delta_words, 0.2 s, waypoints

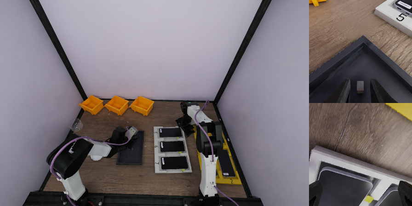R 216 811 496, 0 100 -5, 42 -4 -90, 87. L -121 826 457, 54 59 61, 75 1 -67, 22. Camera 859, 1 73 69, 100 -1 0

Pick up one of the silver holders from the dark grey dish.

R left 34 up 15 away 7 tipaway 3 cw 12 open 1 L left 3 down 15 near 2 tipnear 2 tipleft 1 close 1
